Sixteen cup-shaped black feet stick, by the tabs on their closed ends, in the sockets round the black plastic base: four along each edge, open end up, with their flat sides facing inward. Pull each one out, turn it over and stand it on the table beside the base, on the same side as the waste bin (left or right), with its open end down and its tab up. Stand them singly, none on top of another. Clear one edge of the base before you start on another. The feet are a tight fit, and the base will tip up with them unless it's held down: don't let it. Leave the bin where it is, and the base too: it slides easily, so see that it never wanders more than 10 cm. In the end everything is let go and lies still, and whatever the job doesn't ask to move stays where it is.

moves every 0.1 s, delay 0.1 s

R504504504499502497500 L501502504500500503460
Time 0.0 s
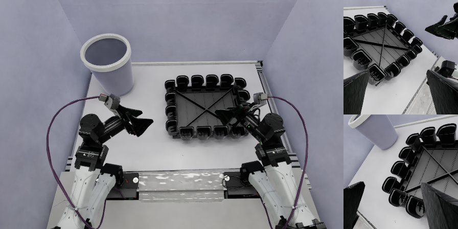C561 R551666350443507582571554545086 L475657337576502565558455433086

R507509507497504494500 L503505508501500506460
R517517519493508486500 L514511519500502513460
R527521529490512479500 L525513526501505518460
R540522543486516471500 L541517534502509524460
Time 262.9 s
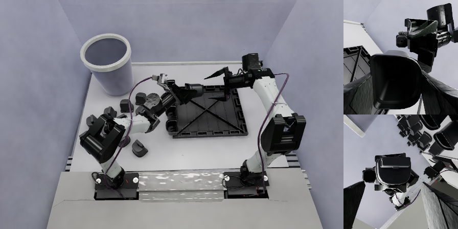C561 R536671379417552522525569432085 L522668377573479565533428439060

R482490499499498509500 L495492501502496495490
R488490501501499507500 L495494501502496496490
R485492500502498506500 L496495501502497497490
R482495500502497505500 L497495501502497497490
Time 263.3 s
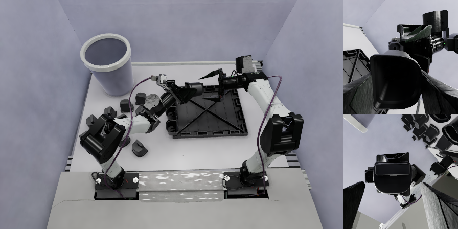C561 R531671379415548521521567429085 L522667378571477566532427439060

R479498500502497504500 L498495500502498498490
R479499502502498504500 L499497500
R482502504502499503500
R485503505
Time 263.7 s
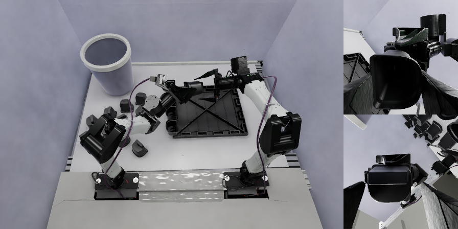C561 R527671379413546519521568430085 L521666378569473567532428439060

R490502506
R494502505
R496503504 L500502500
R497503503 L500502500
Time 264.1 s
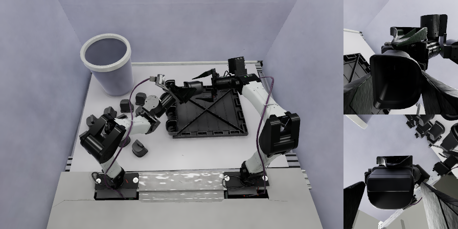C561 R524671379413545520520570431085 L521665378569473567532428439060

R497503503 L500502500
R497503503 L500502500
R497503502
R497504502
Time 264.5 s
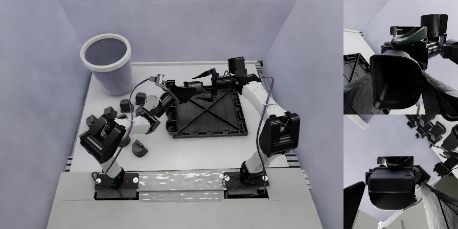C561 R524671380413544520519570431085 L521665378569473567532428439060

R498504501
R499503501
R500502500
hold
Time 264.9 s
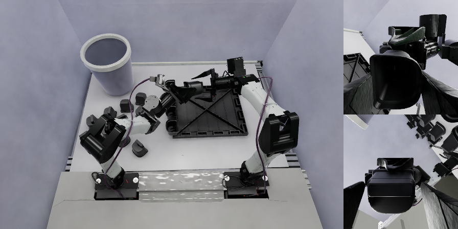C561 R523672380412544520519570431085 L521666378569473567532428439060

hold
hold
R500500500500500500460
R499500500500500500460
R500500500500500500460
